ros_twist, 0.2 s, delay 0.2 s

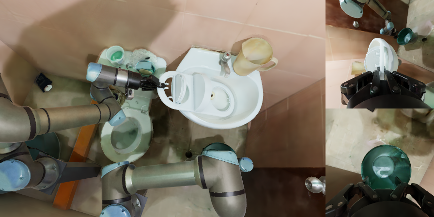R 401 -730 356, -1 1 -100, 86 51 0, 87. L 570 -199 904, 30 -86 -41, -13 39 -91, 11. Camera 244 -322 1660, 29 11 -95, 35 -94 0

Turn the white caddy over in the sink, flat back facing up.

right_twist: {linear: {x: 0.000, y: 0.000, z: 0.000}, angular: {x: 0.00, y: 0.00, z: 0.00}}
right_gripper: {position: 0.088}
left_twist: {linear: {x: -0.017, y: 0.010, z: 0.104}, angular: {x: 0.01, y: 0.16, z: 0.06}}
left_gripper: {position: 0.000}
